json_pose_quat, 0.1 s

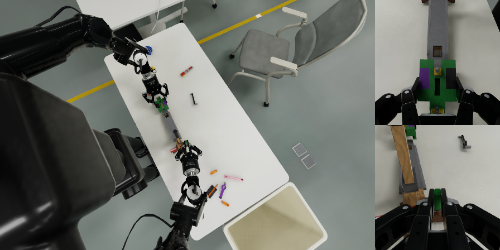R 316 -61 84, 26 81 -52, 96 -27 5, 12. L 292 207 51, -1 -65 -76, -100 2 0, 59. Camera 280 -142 846, 11 21 -97, 89 -46 0
{"right": {"position": [0.316, -0.061, 0.084], "rotation": [0.277, -0.690, -0.535, -0.402], "gripper": 0.012}, "left": {"position": [0.292, 0.207, 0.051], "rotation": [0.246, 0.657, -0.671, 0.241], "gripper": 0.059}}

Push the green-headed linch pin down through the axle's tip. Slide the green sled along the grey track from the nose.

{"right": {"position": [0.316, -0.061, 0.080], "rotation": [0.277, -0.691, -0.535, -0.400], "gripper": 0.000}, "left": {"gripper": 0.045}}
